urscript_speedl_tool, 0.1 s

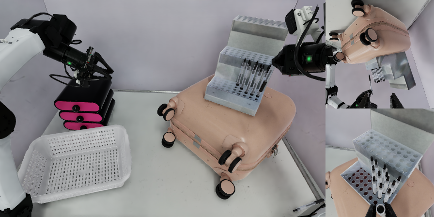R 314 235 471, -14 52 85, 99 1 16, 9. L -175 340 566, 82 55 13, 0 -24 97, 22. Camera 685, 1 65 76, 100 -2 0

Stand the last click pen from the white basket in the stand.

speedl(in_tool([0.005, -0.001, -0.003, -0.02, -0.03, -0.01]), a=5) # right
rq_move(254) # right
speedl(in_tool([0.004, 0.000, 0.003, 0.00, 0.00, 0.00]), a=5) # left
rq_move(191) # left
